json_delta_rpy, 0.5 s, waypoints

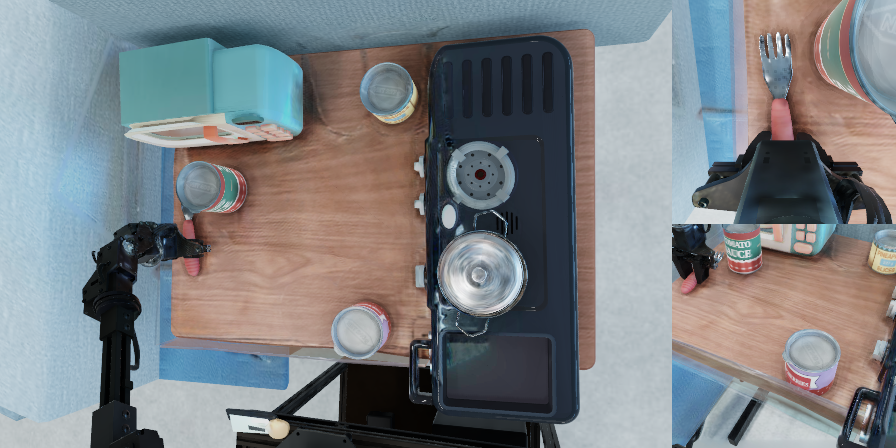R 315 202 19, 2 3 -100, 8 -100 -2, 22. Camera 357 -237 749, 1 28 -96, 5 -96 -28

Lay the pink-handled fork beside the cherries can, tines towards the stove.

{"arm": {"position": {"x": -2.0, "y": -1.2, "z": 35.8}, "rotation": {"roll": -0.2, "pitch": 0.4, "yaw": 0.5}, "grip": 0.00}}
